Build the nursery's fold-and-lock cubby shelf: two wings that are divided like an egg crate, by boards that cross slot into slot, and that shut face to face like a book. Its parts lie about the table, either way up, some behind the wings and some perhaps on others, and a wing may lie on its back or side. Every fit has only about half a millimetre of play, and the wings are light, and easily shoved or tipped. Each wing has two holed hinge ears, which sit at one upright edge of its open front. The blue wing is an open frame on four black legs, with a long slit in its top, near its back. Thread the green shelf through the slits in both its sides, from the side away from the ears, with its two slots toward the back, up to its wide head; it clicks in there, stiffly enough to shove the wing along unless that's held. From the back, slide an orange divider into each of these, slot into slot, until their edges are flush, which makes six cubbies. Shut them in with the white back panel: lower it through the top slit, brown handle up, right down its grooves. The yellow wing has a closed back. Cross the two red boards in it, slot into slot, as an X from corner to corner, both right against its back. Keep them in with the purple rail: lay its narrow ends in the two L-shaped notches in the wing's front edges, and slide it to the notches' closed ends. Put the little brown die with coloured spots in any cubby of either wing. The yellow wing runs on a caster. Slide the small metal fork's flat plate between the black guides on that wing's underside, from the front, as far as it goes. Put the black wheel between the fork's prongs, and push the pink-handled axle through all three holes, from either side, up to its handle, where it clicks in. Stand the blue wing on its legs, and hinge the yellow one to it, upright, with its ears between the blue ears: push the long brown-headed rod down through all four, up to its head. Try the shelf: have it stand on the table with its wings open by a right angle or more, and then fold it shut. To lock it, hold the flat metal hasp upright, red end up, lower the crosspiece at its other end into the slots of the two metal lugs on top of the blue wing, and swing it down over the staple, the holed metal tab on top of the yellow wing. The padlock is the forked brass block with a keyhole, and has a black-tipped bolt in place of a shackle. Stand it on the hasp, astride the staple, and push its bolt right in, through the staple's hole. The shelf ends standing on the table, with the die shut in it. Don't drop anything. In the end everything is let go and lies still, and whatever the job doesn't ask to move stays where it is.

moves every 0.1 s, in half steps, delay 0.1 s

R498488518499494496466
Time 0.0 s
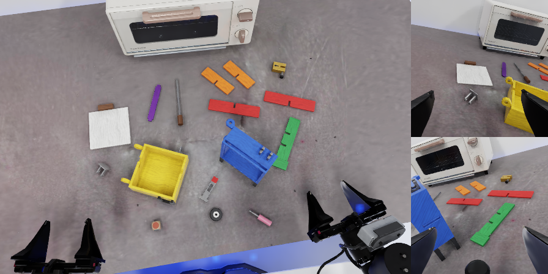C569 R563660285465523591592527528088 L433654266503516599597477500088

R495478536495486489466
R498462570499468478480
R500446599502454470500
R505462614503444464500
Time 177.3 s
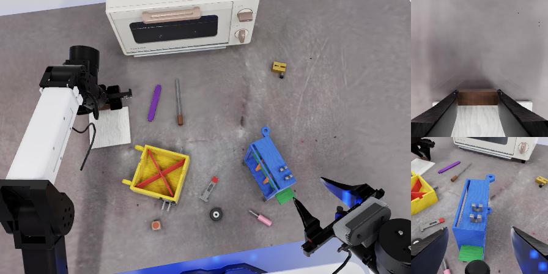C569 R548643280453548574584499554064 L433686344495596526599500515039

L500504500
L500504500
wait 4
R511480493500504500500 L500486500
R522462485500506500500 L500466498500502498490
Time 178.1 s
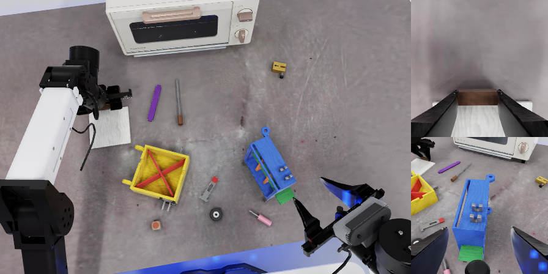C569 R548643280453548574584499554064 L433686344495596527599500515039

R565460499498526500500 L511430491509506495490
R603472514496544497500 L524398487519512491490
R594508533494544497500 L549376483532520486490
R567540544496534499500 L572376478539524483490
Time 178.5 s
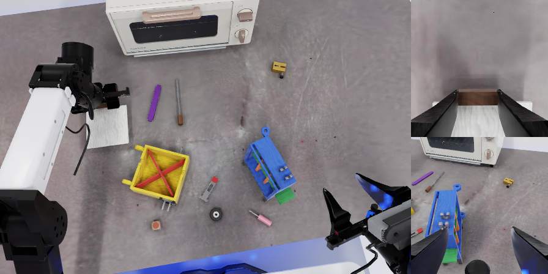C569 R563635282470547583594499534064 L435676341499595531599497512039

R531552539496518499500 L589386470541528479490
R508540529500508500500 L593392468543528478490
R500520516 L595396467543528478490
R499508506 L600398465545530478490
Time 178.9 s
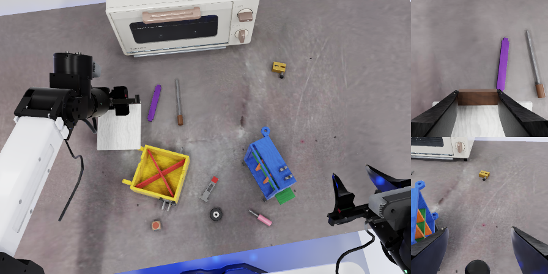C569 R569643289481549585598499522064 L451658333517585551599484494039

L602400462545530478490
R500506500 L602400460545530478490
R500506500 L605402456548528476490
R500506500 L605402454548528476490
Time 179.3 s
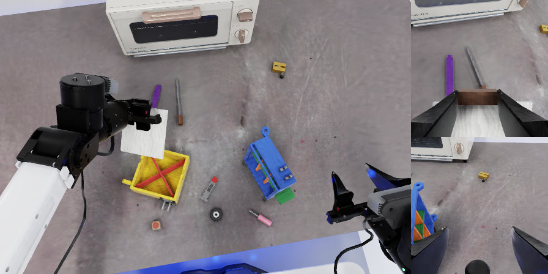C569 R569643289481548586598499522064 L469644324537566565593476471039

R500506500 L605402454546528474490
L604402452546528474490
L606406448548528474490
L606406446548528474490
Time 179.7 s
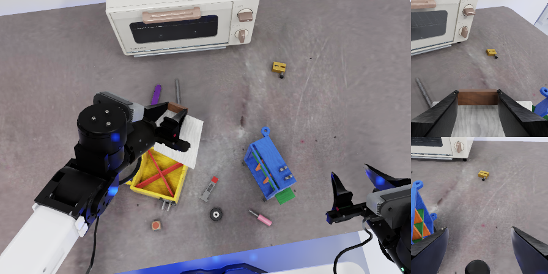C569 R569643289481549585598499522064 L489631315557542571582474449039

L607408444550530473490
L605410442550530473490
L607418438552532471490
L608426434557534469490
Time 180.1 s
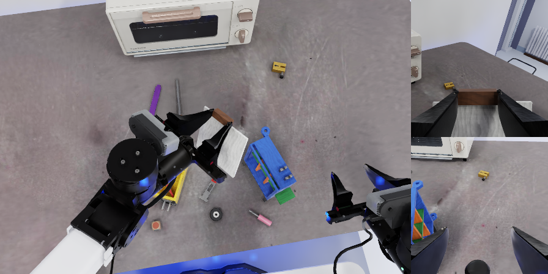C569 R569643289481549585598499522064 L510620305574513566567479428039

L595454438554532471490
L582474445552530473490
L548496462539520479490
L522508475528514484490
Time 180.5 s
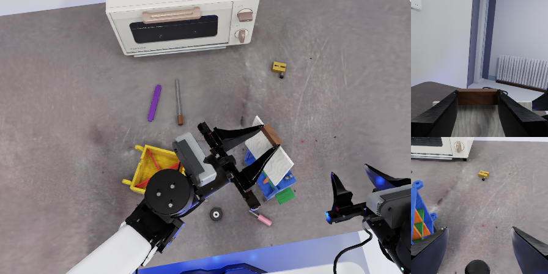C569 R569644289481549585598499522064 L529619296586484549549493413039

L504500486519506491490
L499496490513504494490
L497484490509502495490
L499484492506502499490
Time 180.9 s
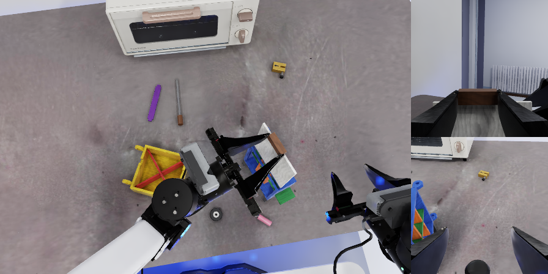C569 R569644289481549585598499522064 L530623294586476545545498411039

L499486494
L499486494
L499486494
L499486494
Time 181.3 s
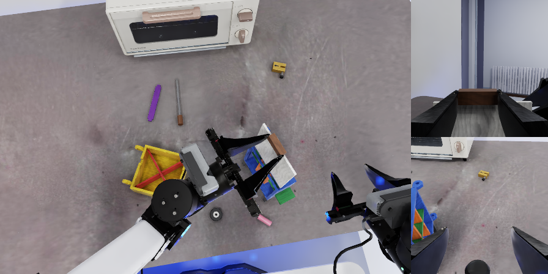C569 R569644289481549585598499522064 L530623294586476544545499411039

L499488496
L500492498
L500496500
hold
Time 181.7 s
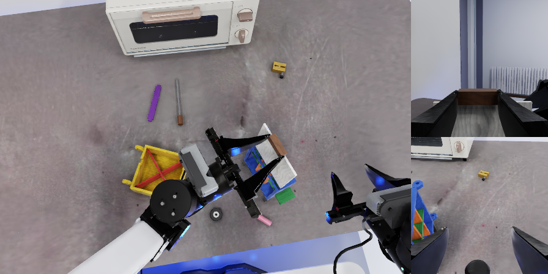C569 R569644289481549585598499522064 L530621293587475543545500411039

hold
L496502499500498498490
L494508499503498496490
L494508499
L496508499
L496506501
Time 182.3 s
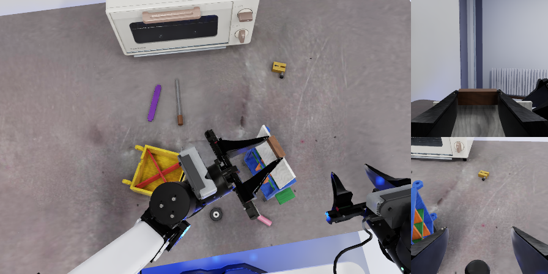C569 R569644289481549585598499522064 L530622293586474543545500411039

L498510502
L497512504
L497514504
L498516502
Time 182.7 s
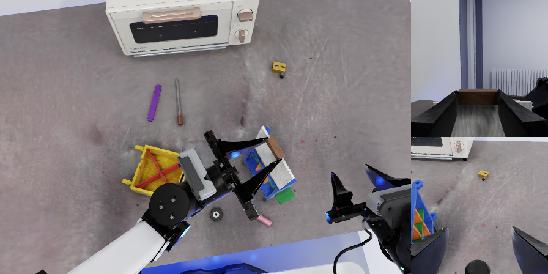C569 R569644289481549585598499522064 L530623293586473543545501411039

L498518502
L500520502
L500518502
L500516500
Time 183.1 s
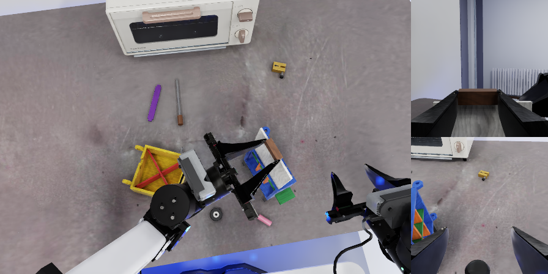C569 R569644289481549585598499522064 L529626293586473543545500411039

L498516500
L500516500
L500514500
L500516500
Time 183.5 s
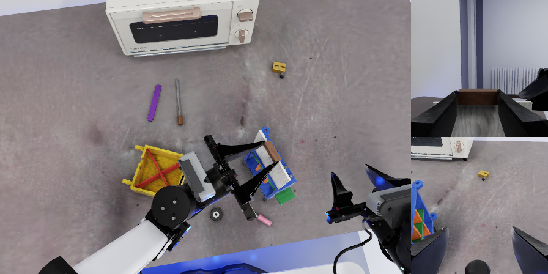C569 R569644289481549585598499522064 L529629293586473543545500411039

L500516500
L500516500
L500516500
L500516500
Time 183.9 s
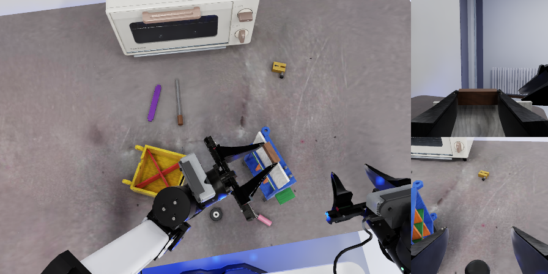C569 R569644289481549585598499522064 L529631293586473543545500411039

L500516500
L500518500
L500518500
L498516500
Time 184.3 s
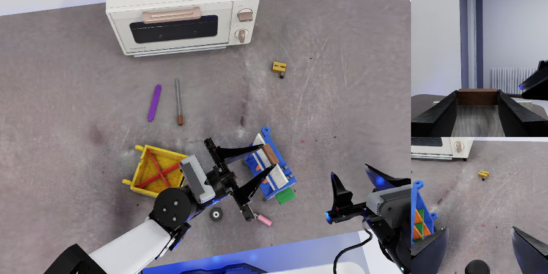C569 R569644289481549585598499522064 L530634293586473543545500411039

L498516500
L500516500
L500518500
L500518500
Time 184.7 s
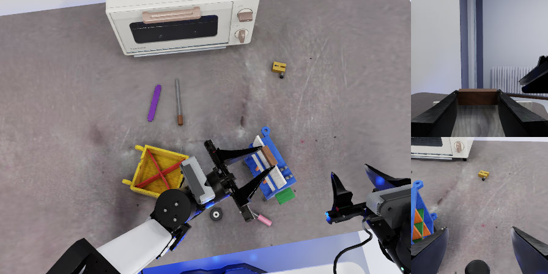C569 R569644289481549585598499522064 L529637293586473543545500411039

L500516500
L498516500
L498518500
L500518500
